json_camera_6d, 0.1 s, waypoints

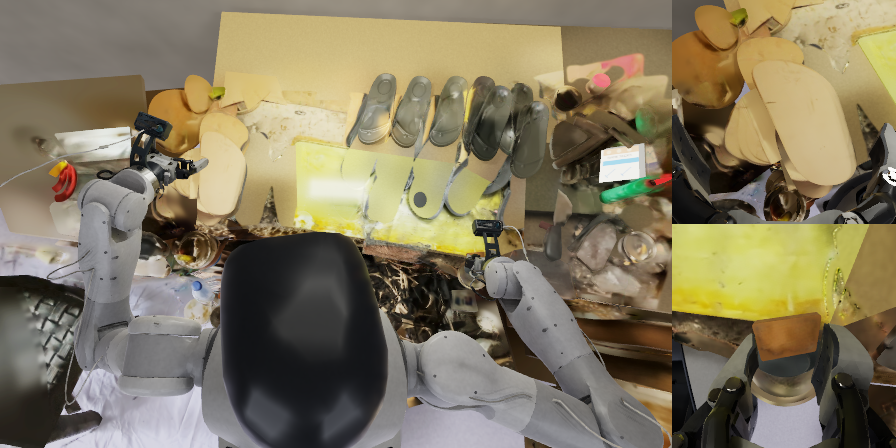R 391 97 1133, 2 -13 99, 100 4 -1, 43. L -361 -174 968, 26 -57 78, 94 34 -7, 126. Camera 1132, 0 -30 -95
{"right": {"position": [0.391, 0.097, 1.133], "rotation": [0.042, -0.991, -0.126, 0.999, 0.043, -0.012], "gripper": 0.043}, "left": {"position": [-0.361, -0.174, 0.968], "rotation": [0.226, -0.748, -0.624, 0.939, 0.338, -0.065], "gripper": 0.126}}

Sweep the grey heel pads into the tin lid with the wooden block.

{"right": {"position": [0.391, 0.096, 1.130], "rotation": [0.041, -0.991, -0.130, 0.999, 0.043, -0.014], "gripper": 0.028}, "left": {"position": [-0.361, -0.174, 0.968], "rotation": [0.226, -0.748, -0.624, 0.939, 0.338, -0.065], "gripper": 0.126}}
